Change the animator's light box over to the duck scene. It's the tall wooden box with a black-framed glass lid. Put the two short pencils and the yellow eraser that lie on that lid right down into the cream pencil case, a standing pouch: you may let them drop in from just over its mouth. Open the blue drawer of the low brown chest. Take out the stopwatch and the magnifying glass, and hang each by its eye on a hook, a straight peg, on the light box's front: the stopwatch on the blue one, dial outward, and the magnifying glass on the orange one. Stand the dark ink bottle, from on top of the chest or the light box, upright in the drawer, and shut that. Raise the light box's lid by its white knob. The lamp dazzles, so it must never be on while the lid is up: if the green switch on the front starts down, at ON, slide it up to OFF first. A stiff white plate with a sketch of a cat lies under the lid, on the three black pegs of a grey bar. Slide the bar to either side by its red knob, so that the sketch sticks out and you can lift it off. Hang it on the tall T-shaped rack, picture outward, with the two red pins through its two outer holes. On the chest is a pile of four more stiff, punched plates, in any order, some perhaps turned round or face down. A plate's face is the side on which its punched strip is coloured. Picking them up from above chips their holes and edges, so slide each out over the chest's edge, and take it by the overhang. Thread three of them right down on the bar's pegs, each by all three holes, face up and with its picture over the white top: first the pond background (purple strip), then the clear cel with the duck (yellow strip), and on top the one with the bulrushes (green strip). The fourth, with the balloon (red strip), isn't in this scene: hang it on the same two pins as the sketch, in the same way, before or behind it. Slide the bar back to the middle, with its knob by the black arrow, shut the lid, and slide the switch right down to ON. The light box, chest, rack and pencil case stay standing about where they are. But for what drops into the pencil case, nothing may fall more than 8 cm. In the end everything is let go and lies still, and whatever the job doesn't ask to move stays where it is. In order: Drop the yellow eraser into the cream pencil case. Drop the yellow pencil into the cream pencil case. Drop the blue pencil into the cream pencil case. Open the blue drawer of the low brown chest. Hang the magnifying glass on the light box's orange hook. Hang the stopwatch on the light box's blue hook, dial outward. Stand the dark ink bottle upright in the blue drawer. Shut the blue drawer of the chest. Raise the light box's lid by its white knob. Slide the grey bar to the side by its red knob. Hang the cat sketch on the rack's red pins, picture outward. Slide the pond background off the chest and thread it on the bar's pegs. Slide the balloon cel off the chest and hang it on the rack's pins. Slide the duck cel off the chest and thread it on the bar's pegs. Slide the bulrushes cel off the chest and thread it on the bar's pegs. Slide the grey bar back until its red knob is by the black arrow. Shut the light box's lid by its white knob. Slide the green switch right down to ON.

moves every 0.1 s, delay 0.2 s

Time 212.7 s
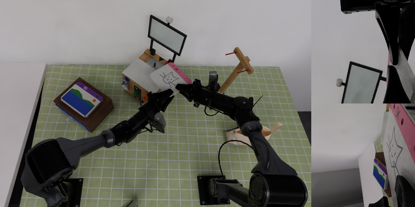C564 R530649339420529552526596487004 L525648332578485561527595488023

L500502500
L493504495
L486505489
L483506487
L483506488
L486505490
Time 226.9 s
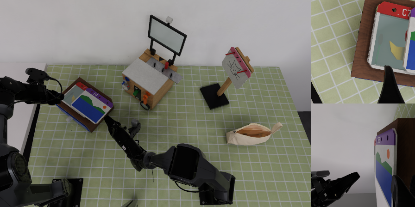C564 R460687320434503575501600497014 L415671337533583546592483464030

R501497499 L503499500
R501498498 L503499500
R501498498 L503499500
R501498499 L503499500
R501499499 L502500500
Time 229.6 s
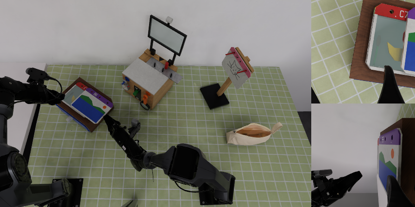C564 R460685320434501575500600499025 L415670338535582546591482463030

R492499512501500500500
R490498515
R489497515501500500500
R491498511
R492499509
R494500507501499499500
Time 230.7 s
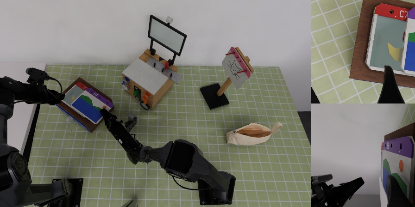C564 R456685327434498576499600501025 L415670338535582546591482463030

R497500501
R498500501
R498500501
R498500501
R498500501
R498500501
R498500501
R498500500
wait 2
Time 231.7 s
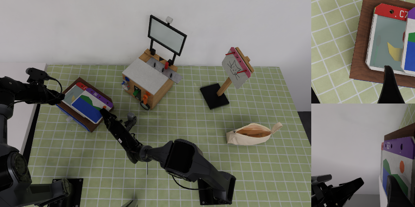C564 R455685327434499575499600501025 L415670338535582546591482463030

hold
R499499500500500500474
R499500500500500500474
R500500500500500500489
hold
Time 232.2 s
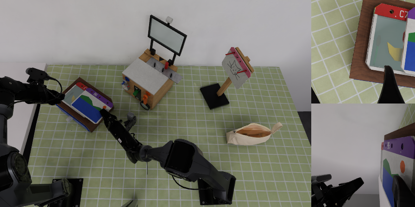C564 R455685327434499575500600501004 L415670338535582546591482463030

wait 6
R500490500
R500480500
R506473501
R513467504
R534466511499501502496
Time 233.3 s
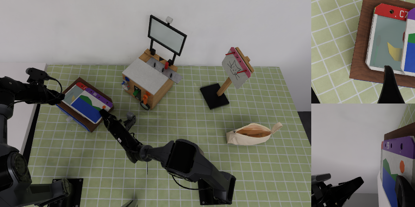C564 R455682327433500574501600501004 L415670338535582546591482463030

R552467517498501501496
R564467521497500501496
R568465522
R568465523499499501496
R567466523499498500496
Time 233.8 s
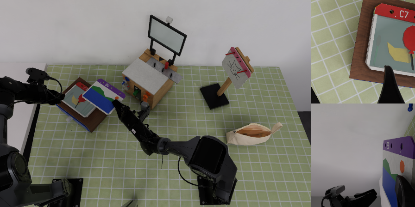C564 R475670335435503576502600497004 L415670338535582546591482463030

R564468525500499499496
R562471526501499498496
R556475524501500498496
R551479521501501498496
R543483516500502500496
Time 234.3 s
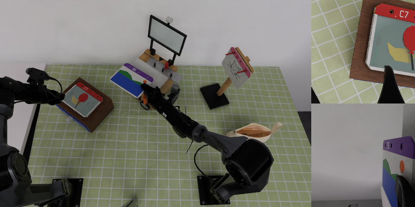C564 R503657348435505576504600497004 L415670338535582546591482463030

R538484513499502501496
R530490509
R525495507500501503496
R516500504501500503496
R509503502501500504496
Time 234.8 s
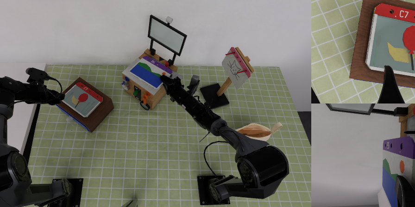C564 R519656355438509578507600494004 L415670338535582546591482463030

R505506501501499503496
R503507500
R502504500
R501501499
R500500499
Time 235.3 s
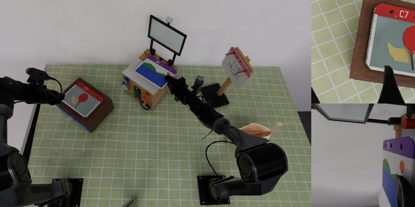C564 R522659356438508578505600494004 L415670338535582546591482463030

R500499499
hold
R500498499
R500497499
R500497498
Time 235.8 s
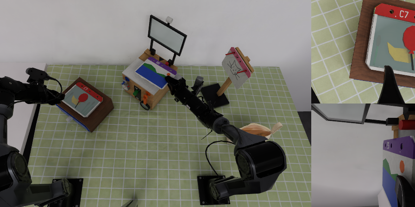C564 R522660356438507578505600494004 L415670338535582546591482463030

R500497498
R499497498
R499496499
R499496499
R499496499
R499496499
R499496499
R499497499
R500498499
hold
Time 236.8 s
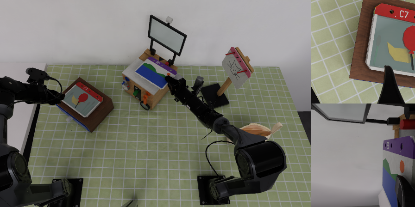C564 R522659356438506578504600495004 L415670338535582546591482463030

hold
hold
R503502500
R507504502501500501496
R506506502
R503507501
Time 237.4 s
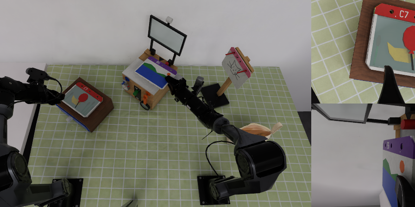C564 R523659356438505578503600496004 L415670338535582546591482463030

R500506500
R499505499
R500504500
R500503500
hold
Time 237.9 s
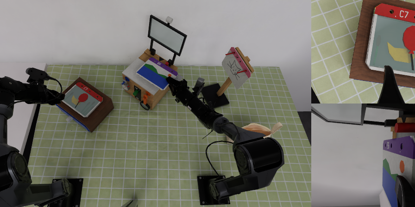C564 R524662356437505578503600496004 L415670338535582546591482463030

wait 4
R501501501
R501501501
R501501501
hold
hold
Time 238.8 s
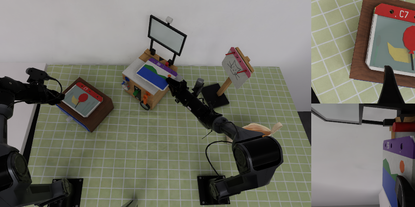C564 R524663356437505578503600496004 L415670338535582546591482463030

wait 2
R501503501
R501506501
R501507501
R501507500
R500506500
R500505500
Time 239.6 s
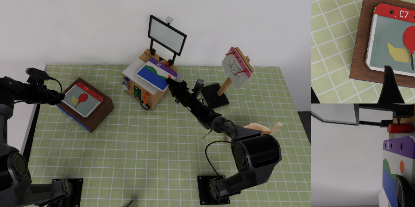C564 R524665357437505578503600496004 L415670338535582546591482463030

R500504500
R500503500
R500503500
hold
hold
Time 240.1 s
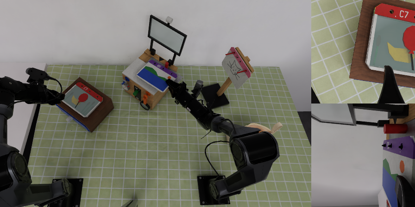C564 R524666357437505578503600496004 L415670338535582546591482463030

hold
hold
R500500500501500500514 L502505515500506502500
R500500500501500500510 L504511531499511505500
R500505499500500500506 L506515539499514507500
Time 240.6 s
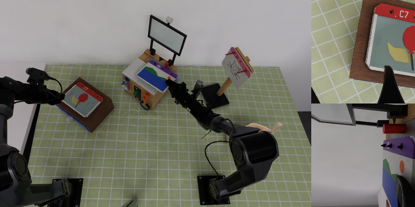C564 R524667357437504578503600497007 L415671338535582545591482462030

R500512498 L508517539500515508500
R508511488 L507518529500513507500
R516508478 L505518521500510506500
R521503471 L502518512500506504500
R521498468 L500518506501503503500
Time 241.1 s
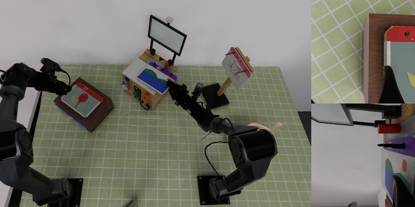C564 R527670354438505579502600496014 L418679352537585537584487447030

R505500465500495498500 L499515504502501502500
R490506462498492498500 L499514503
R465513459496489497500 L503509501
R448516456496486496500 L507504498
R435517461497485496500 L515502492
